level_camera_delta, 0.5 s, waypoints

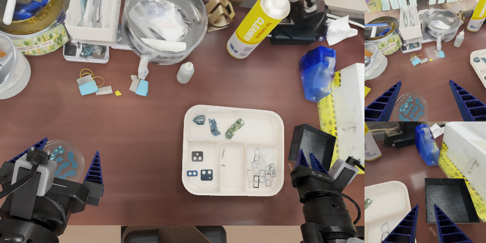R 469 638 13, 25 57 78, 95 0 -31, 30. L -96 517 18, 21 58 78, 97 -1 -25, 90. Camera 720, 20 97 14, 98 -20 0

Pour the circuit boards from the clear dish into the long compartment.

R500500500499500500501 L493530488499500500441
